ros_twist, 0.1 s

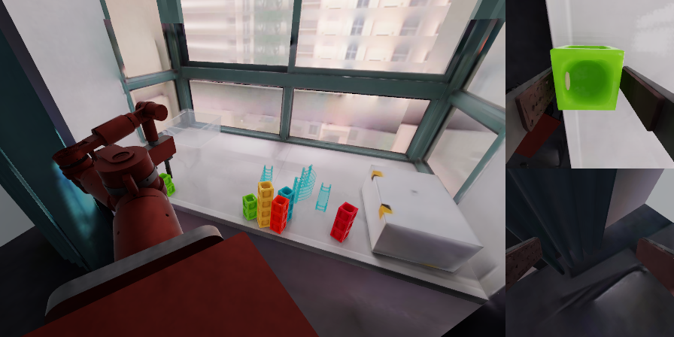R 613 -405 -99, 76 1 -65, 1 -100 0, 94. L 121 834 72, 1 0 -100, 79 61 1, 56. Base. Head 58 33. Camera 78 45 589, 43 71 -55, 86 -52 0

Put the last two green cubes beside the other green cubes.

right_twist: {linear: {x: 0.000, y: 0.000, z: 0.000}, angular: {x: 0.00, y: 0.00, z: 0.00}}
right_gripper: {position: 0.094}
left_twist: {linear: {x: 0.001, y: -0.001, z: 0.060}, angular: {x: -0.02, y: -0.02, z: 0.00}}
left_gripper: {position: 0.056}
cmd_vel: {linear: {x: 0.000, y: 0.000}, angular: {z: 0.00}}
head: {pan: 0.00, tilt: 0.00}
